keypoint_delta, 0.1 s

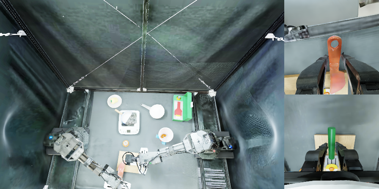R 49 1202 78, 6 100 0, -10 1 -99, 17. L -115 1201 -60, -2 99 -12, -99 -1 14, 22. Camera 1263, 2 90 43, 100 -3 0

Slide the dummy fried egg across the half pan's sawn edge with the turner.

R489493501497500481500500515 L500500500522500497479500503
